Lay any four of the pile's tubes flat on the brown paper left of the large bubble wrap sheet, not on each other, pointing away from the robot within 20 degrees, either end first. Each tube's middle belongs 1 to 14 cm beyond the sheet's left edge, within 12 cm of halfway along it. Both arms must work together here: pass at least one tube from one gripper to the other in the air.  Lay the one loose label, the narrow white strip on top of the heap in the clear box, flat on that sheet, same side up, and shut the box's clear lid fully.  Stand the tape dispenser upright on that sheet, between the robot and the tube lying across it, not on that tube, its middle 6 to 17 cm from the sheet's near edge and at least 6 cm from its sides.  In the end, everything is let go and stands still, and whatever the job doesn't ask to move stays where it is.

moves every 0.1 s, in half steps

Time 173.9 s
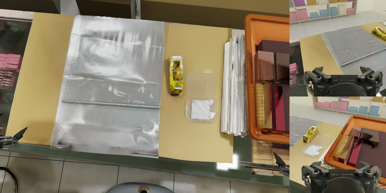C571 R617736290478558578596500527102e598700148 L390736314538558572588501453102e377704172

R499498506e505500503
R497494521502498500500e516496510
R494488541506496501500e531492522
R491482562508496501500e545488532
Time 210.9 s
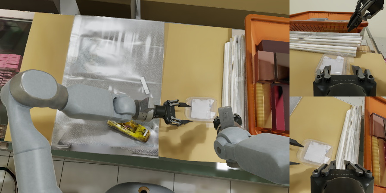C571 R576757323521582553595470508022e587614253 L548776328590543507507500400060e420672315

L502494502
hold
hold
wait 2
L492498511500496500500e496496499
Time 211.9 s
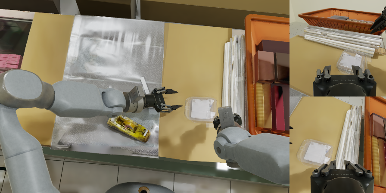C571 R576756323521582553595470508022e587614253 L532771346584548525532494405060e410664310

L345466614479442509500e420434447
L329460602475436506500e414436436
L324456580472434500500e410442424
L331458549469436494500e411452416
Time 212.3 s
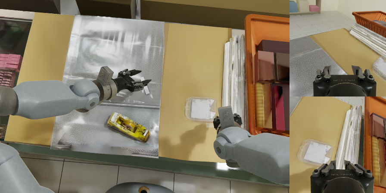C571 R576756323521582553595470508022e587614253 L502764365567556549567481428060e395653299

L349464518466440489500e415464413
L374468492463446483500e423476412
L405474473465454479500e432488419
L432480463469462478500e441498428
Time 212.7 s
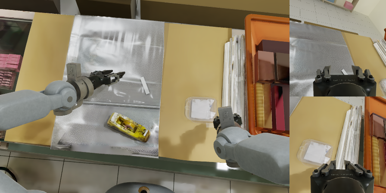C571 R576756323521582553595470508022e587614253 L473756365551564558585456473060e378647280

L458486460473472480500e453506440
L477490465479482483500e465508455
L489494477488490490500e480504475
L494500489495496497500e492502489
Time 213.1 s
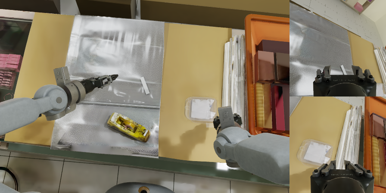C571 R576756323521582553595470508022e587614253 L469753360551565556583445489060e371648272

L499502494
L500504498
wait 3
R502504512499500496500e502508514
R509510545498500488500e514528540
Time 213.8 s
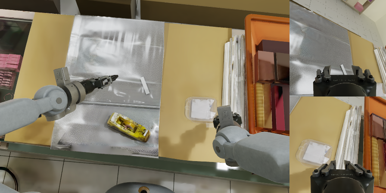C571 R577757325524582553594467508022e588616255 L469753360551565556583445489060e371649272

R513516589497502482500e530558570
R514518625499506480500e543588589
R520518641501510478500e550612594
R534518637501516480500e553630585
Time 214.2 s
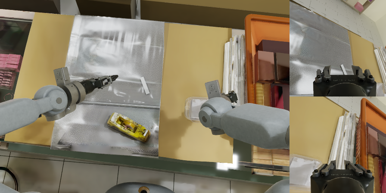C571 R582759348541577550587451505022e596633271 L469754360551565556583445489060e371649272

R551518618499522480500e551636569
R566516589497526482500e542626551
R565516559498524488500e531604532
R549514531499516494500e520564515
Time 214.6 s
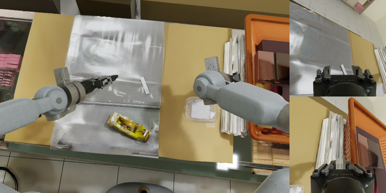C571 R593762364557571541580440493022e603654281 L469754360551565556583445489060e371649272

R524510511498508498500e509528505
R507504503
hold
hold
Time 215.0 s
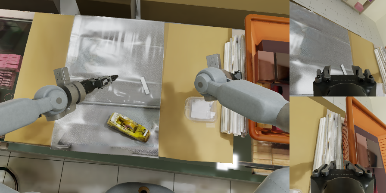C571 R595762365558571539580440492022e604657281 L469754360551565556583445489060e371649272

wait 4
R505506495
R509512493
R509516493e488484504
R509518491e482478505
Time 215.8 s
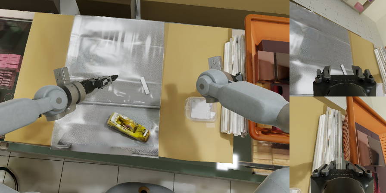C571 R597765363557572539580441492022e604657281 L469754360551565556583445489060e371649272

R511510494
R511512494
R511516494
R513522494e492496503
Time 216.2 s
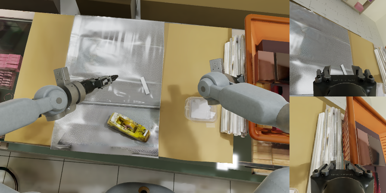C571 R599767363558571539580440492022e603656281 L469754360551565556583445489060e371649272

R511520494e491492505
R510510499
R506502501
R504502501
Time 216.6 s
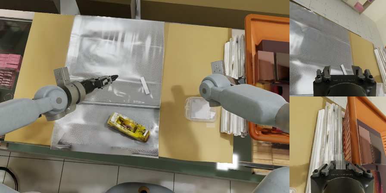C571 R600770362558572539580440492022e602656282 L469754360551565556583445489060e371649272

R502502500502498500478
R502502500500500500478
R499504496500500500488
R500502498500500500490
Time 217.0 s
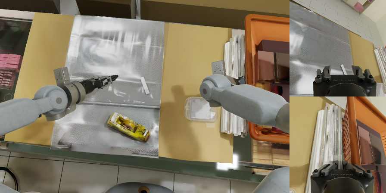C571 R601770362558571540580440492011e602656282 L469754360551565556583445489060e371649272

R500502498500500500490
R500502498498500500490
R498498498
R494494499
R475466506
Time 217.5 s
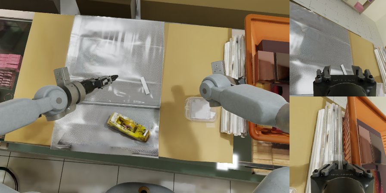C571 R600769361558572538580440492011e602655282 L469754360551565556583445489060e371649272

R455440511e468456505
R462448518e474464504
R486476512
hold
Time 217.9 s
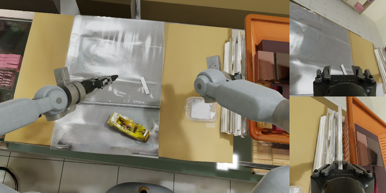C571 R595762363558572539580440492011e598650283 L469754360551565556583445489060e371649272

hold
hold
R500496502
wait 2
R483502509502498502490e497504505
R435508524508496511490e490512516
R369516543512494527490e478526529
R304520555514492540490e468538541
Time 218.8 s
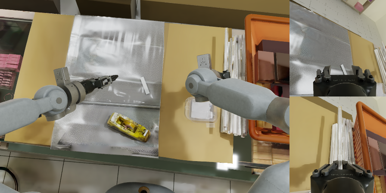C571 R577765369547576545587451491011e595654286 L469754360551565556583445489060e371649272

R255516556515492550490e459552548
R222508545515492559490e453562551
R203494531511494565490e449570550
R205476515508496570490e448574546
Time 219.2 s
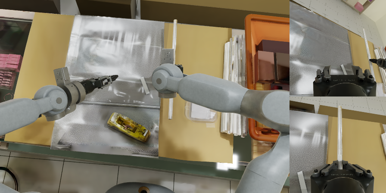C571 R521765377511583554599492492011e586666296 L469754360551565556583445489060e371649272

R223458500504500570490e449574538
R262446490499504563490e452570531
R306442488498504555490e457562522
R357448490496504543490e468548515
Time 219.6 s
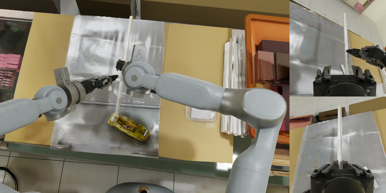C571 R476755375477581554594533490011e577679302 L469754360551565556583445489060e371649272

R418468494496504525490e479530509
R465486499499502510490e490514503
R492498499
hold
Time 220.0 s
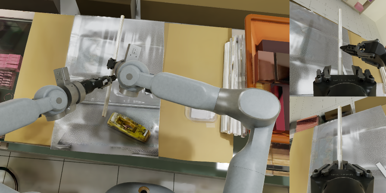C571 R469752374472579554591540489011e575682303 L469754360551565556583445489060e371649272

hold
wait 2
L500500500500500500460
L500500500500500500460
L500500500500500500460
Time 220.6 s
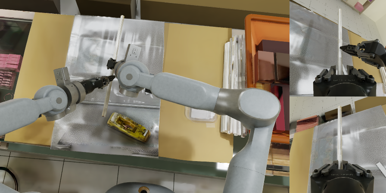C571 R469752374472579554591540489011e575682303 L468754360551565556583445490025e371649272

L500500500500500500469
L500498498500500500481
L502498498500500500487
L502498498500500498487
L502498500500500498487
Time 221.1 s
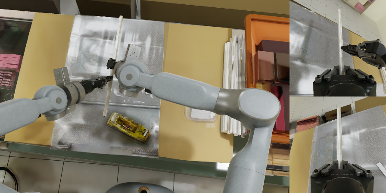C571 R469752374472579554591540489011e575682303 L468754360551566556583445490014e371649271

R500498500500500500514
R502496502500500500513
R504494501500500500510e506518499
R504490501e508522499 Le487520494
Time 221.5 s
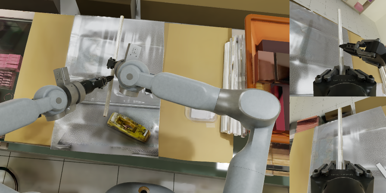C571 R469752375472579554591540489022e575683302 L469753360551565556582444490014e371649271

R504492497 Le485524492
R504490499
R506490499
R506488501
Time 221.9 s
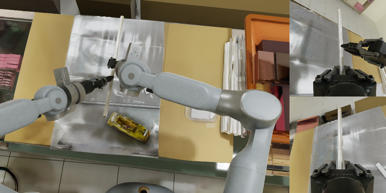C571 R470750374471579554591541489022e576685302 L469753359551565556582444490014e369651271

R504488501 Le487522494
R506488501e506510497 Le485526492
R506488499e508512497
R504490499
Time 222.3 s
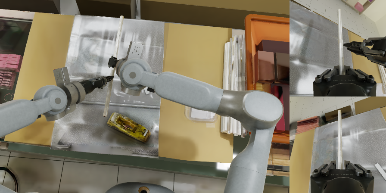C571 R471748374471579554591541489022e577685302 L468753360551565556582444490014e368654270

R502494500
R502496502
hold
hold
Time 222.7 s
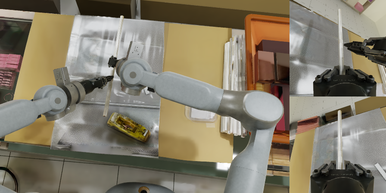C571 R471748374471579554591541489022e577685302 L468753360551565556582444490014e367654270

hold
L485510506501500504490e502498502
L439538523502496512490e504492501
L375570540503492524490e508484503
